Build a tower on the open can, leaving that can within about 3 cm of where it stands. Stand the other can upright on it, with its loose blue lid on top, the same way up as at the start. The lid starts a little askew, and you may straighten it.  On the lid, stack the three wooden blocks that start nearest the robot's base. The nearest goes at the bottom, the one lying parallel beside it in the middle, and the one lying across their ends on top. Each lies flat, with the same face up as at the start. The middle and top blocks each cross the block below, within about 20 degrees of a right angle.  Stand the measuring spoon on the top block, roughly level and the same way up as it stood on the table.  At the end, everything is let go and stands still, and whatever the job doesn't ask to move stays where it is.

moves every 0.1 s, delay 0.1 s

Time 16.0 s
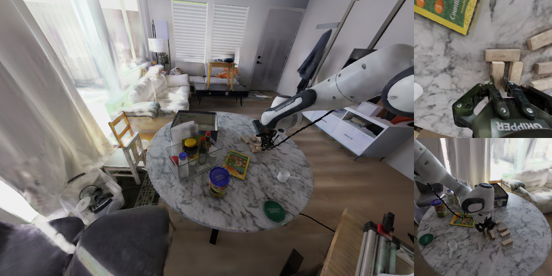C537 R600638412499600502501498600024e616507312

R448453429499470496490
R448455423499469496490
R451457422500468496490
R455458425500468496490
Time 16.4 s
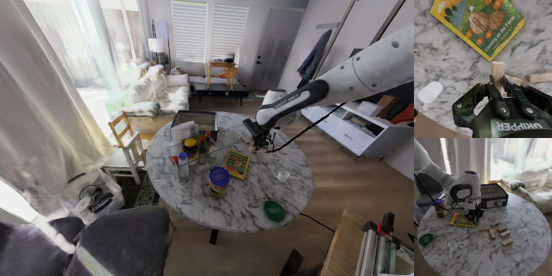C537 R580627398500600502472498596024e614498302

R457458427501468496490
R458459429501469496490
R458459430501469496490
R458460430501469496490
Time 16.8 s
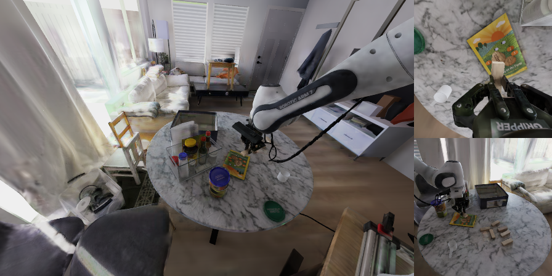C537 R561617379501600504443497582024e613489290

R459460431501468496490
R459463432502468495490
R460466433502468495490
R459473434502468495490
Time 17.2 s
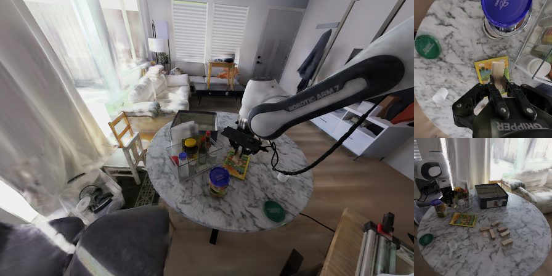C537 R543608360500600506419497559024e614484281

R458479436502469495490
R463486443503471495490
R467491450503473495490
R480502466503480495490
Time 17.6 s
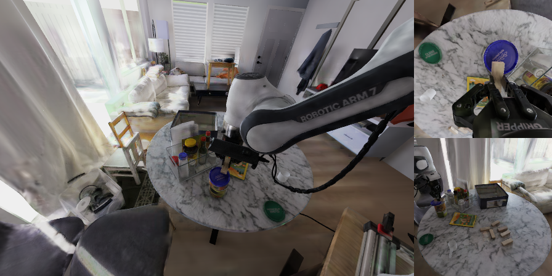C537 R525604341499600507405497531024e612483276

R489511479503487495490
R499516493502493496490
R503519501502496497490
R504513505502498498490
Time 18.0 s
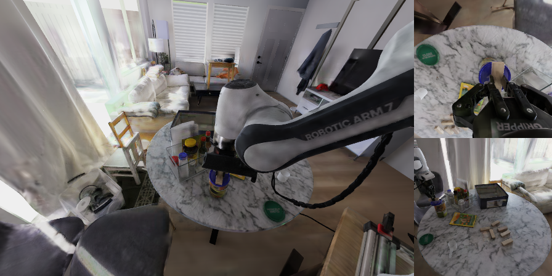C537 R520607332500600507402499518024e610484274

R504507506503499498490
R505501506503499498490
R505498506503499498490
R505498506503499498490
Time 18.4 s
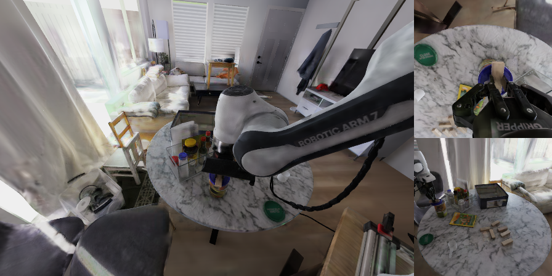C537 R520609332500600507401499517024e608485275

R505498506503499498490
R504498505
R503498503
R502499500
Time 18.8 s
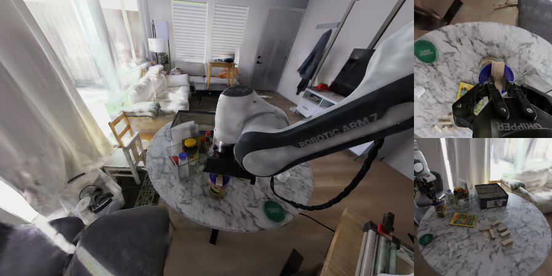C537 R520609334501600509401500515024e609485275

R501499499
R501499498
R501499498
R501499499
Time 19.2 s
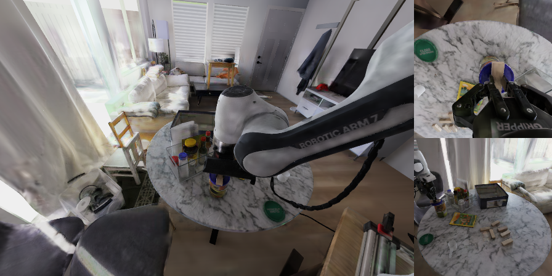C537 R520609334502600510401500515024e608485275

R501499499
R502499499
R501499499
R502499499
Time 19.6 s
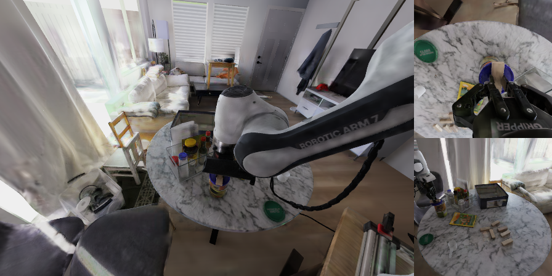C537 R520609334502600510401500516024e608485275

R501499499
R501499501
R500500502
R499500503
R498500504
R498500504
R498501503
R498501503
R498501502
R498503502
R498505502
R498506502499500500522
R498507502499500500522
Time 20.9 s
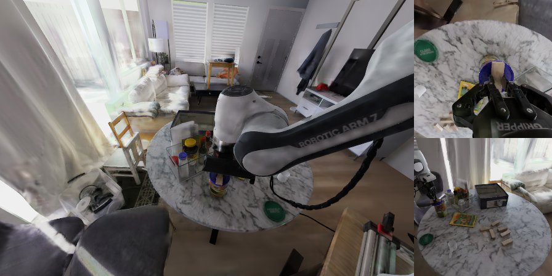C537 R521609334502599510401500516024e608485275

R498506502499500500522
R498505502500500500515
R498499501500500500506
R498493501
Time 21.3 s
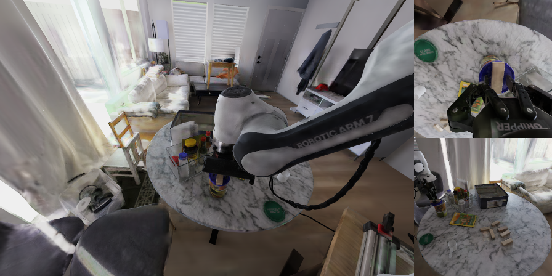C537 R521610334502600510401501517046e608485275

R500478503
R502465505
R520468522499489500500
R538477538498479500500
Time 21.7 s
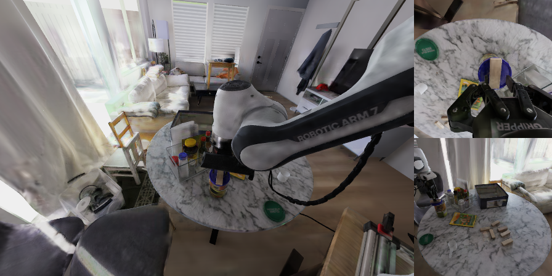C537 R520605336503599510401501516045e609484275

R554493553497470500500
R563507560496467500500
R564517559496465500500
R560522557496465501500
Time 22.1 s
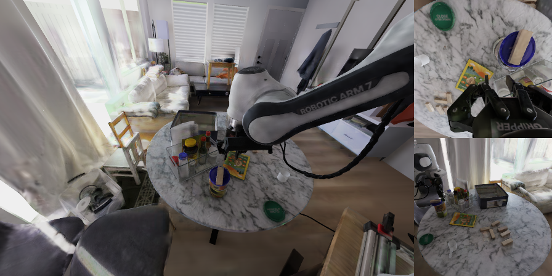C537 R535602353504599509401505490045e614483278

R555525556496464502500
R552527557497464503500
R550529560497464503500
R549529563498464503500
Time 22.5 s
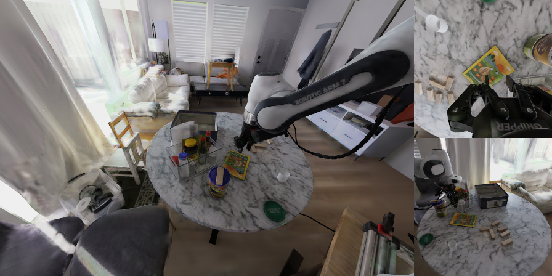C537 R555607371503600506410505457045e618484285

R548528566498464502500
R546528568498464502500
R545529569498464503500
R544529570497464503500
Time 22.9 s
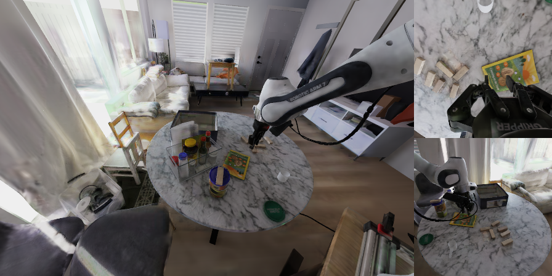C537 R574614389503600505431505428045e621489295

R545530570497464503500
R545529570496465503500
R543531568496465503500
R541532567497466503500
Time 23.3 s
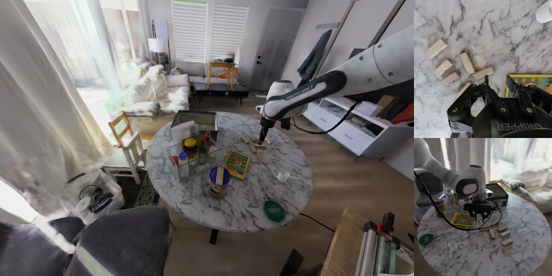C537 R591621408503600502460503409045e625498307

R528540553497469503500
R516546540498472503500
R504543525499481502500
R496536515500488502500
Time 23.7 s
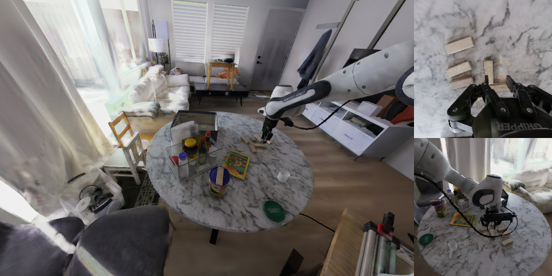C537 R603631421502600500487500401045e629510318

R493521510500493502500
R493510509501496503500
R495503508501497503500
R497501507501497503500
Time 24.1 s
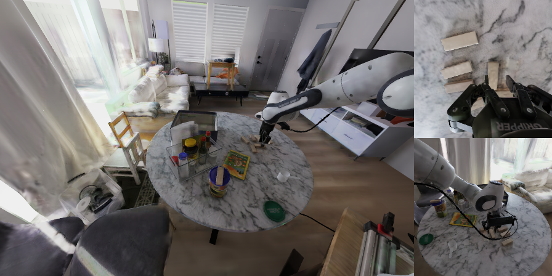C537 R602637423502600499493499400045e629516322

R498502505501497502500
R498504504501498502500
R498504503
R499504503
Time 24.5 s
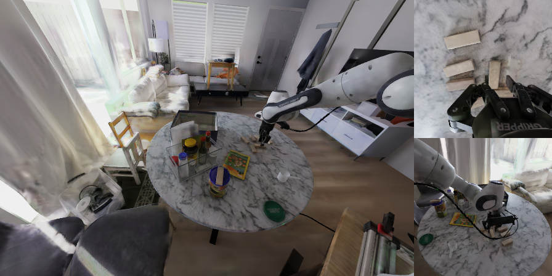C537 R602637424502600499494499400045e629516322

R499503503
R499501503
R499500502
hold
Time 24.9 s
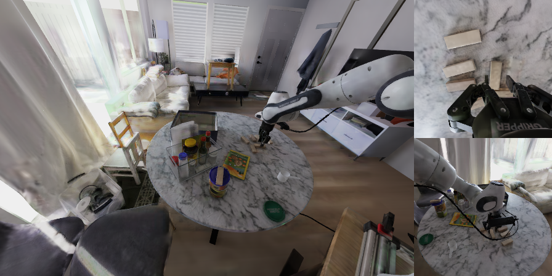C537 R602638424501600499495499400045e629517323

hold
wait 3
R500508499
R499516500500501500500
R499519499
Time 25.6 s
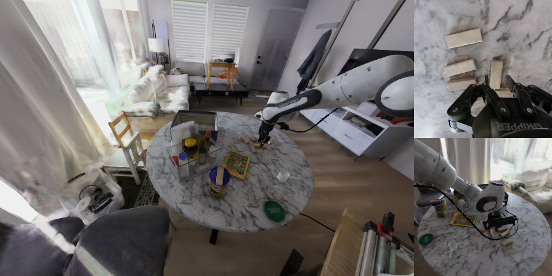C537 R602638425500600500495500400045e629518323

R500520499
R500514499
R500507500
hold
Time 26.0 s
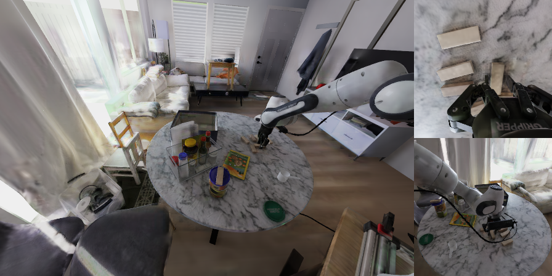C537 R602644424500600500495500400045e629520324

hold
R500499501500501500460
R500499501500501500460
R500500500500501500460
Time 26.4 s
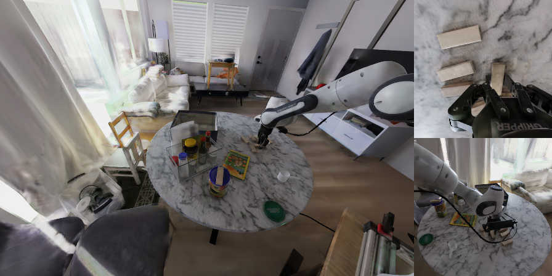C537 R602644424500600500495500400038e629520324

R500500500499501500467
R500495499499501500475
R500490499499501500476
R497475495499501500476
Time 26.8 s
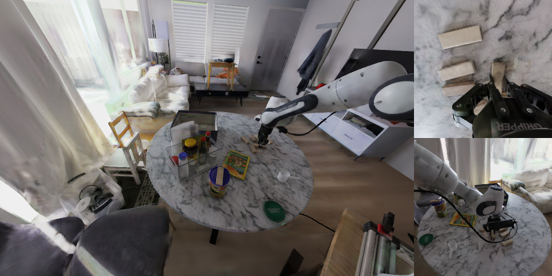C537 R601643425500600501495500400024e629520324

R494461490
R478453470499502499490
R463450451
R451453431499503499490
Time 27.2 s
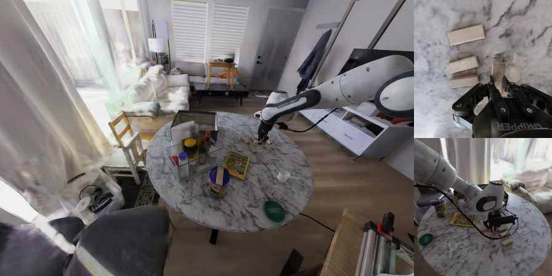C537 R598636425499600502494502400024e628516321

R446456418499503499490
R448458414500503499490
R452459414501503499490
R455460416502503499490
